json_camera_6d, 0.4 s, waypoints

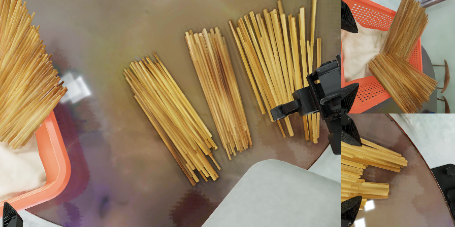R 310 -7 1004, -1 19 98, -96 29 -7, 92. L -360 180 766, -26 -63 73, 95 -30 8, 92. Camera 989, 0 -21 -98
{"right": {"position": [0.310, -0.007, 1.004], "rotation": [0.293, 0.940, -0.174, -0.956, 0.286, -0.066], "gripper": 0.092}, "left": {"position": [-0.360, 0.180, 0.766], "rotation": [-0.166, -0.718, -0.677, 0.951, -0.298, 0.083], "gripper": 0.092}}

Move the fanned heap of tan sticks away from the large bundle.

{"right": {"position": [0.311, -0.007, 1.008], "rotation": [0.296, 0.940, -0.172, -0.955, 0.289, -0.063], "gripper": 0.092}, "left": {"position": [-0.360, 0.180, 0.766], "rotation": [-0.166, -0.718, -0.677, 0.951, -0.298, 0.083], "gripper": 0.092}}
